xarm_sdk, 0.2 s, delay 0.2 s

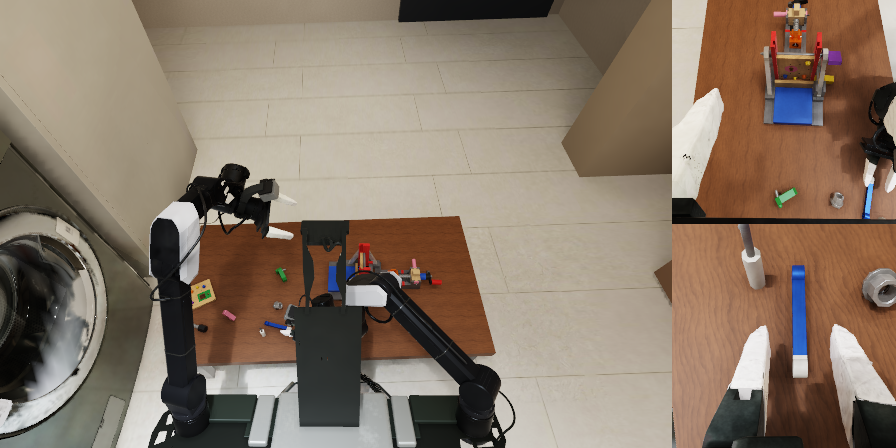R 227 148 324, 22 85 -49, 97 -25 0, 35. L 397 109 655, 0 -89 -46, -100 0 0, 101. Camera -175 -26 1455, 57 1 -82, 0 -100 -2
right.set_servo_cartesian([227.3, 147.9, 324.0, 179.7, -60.8, 75.8])
right.set_gripper_position(296)
left.set_servo_cartesian([397.4, 109.4, 655.1, -179.8, -62.3, -90.0])
left.set_gripper_position(846)

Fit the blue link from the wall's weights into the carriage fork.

right.set_servo_cartesian([233.5, 161.8, 308.7, 179.4, -60.9, 76.0])
right.set_gripper_position(301)
left.set_servo_cartesian([397.4, 109.4, 655.0, -180.0, -62.3, -89.8])
left.set_gripper_position(850)
